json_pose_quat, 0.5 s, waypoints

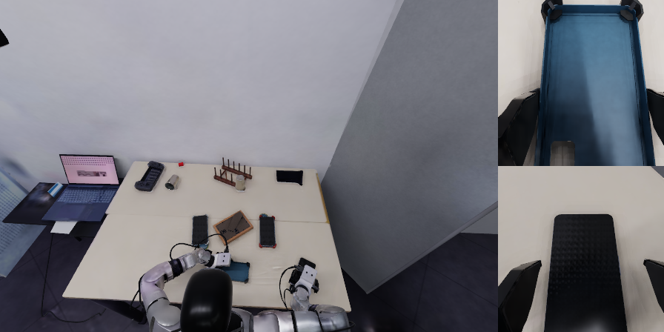R 214 -339 53, 70 -40 -59, -49 -87 0, 82. L 250 -9 18, -9 -70 -71, -99 12 1, 79. Camera -101 -68 1036, 70 -3 -71, -2 -100 2
{"right": {"position": [0.214, -0.339, 0.053], "rotation": [0.116, 0.863, -0.225, 0.438], "gripper": 0.082}, "left": {"position": [0.250, -0.009, 0.018], "rotation": [0.288, 0.616, -0.689, 0.252], "gripper": 0.079}}

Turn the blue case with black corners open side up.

{"right": {"position": [0.214, -0.340, 0.053], "rotation": [0.117, 0.863, -0.224, 0.437], "gripper": 0.083}, "left": {"position": [0.250, -0.008, 0.016], "rotation": [0.289, 0.621, -0.685, 0.249], "gripper": 0.083}}
